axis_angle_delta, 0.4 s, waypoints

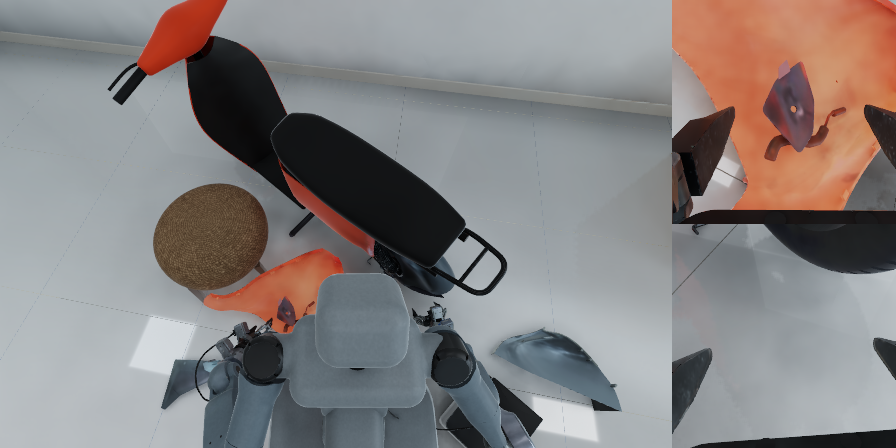R 281 -322 84, 76 22 -61, 27 -96 -2, 101. L 177 339 241, 71 -19 -68, 25 -84 49, 82. Camera -104 29 1587, 47 2 -88, 0 -100 -2

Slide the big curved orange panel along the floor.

left position: -8.9 1.1 1.6; rotation: -0.67 0.38 0.64 30.1; gripper: 6.3
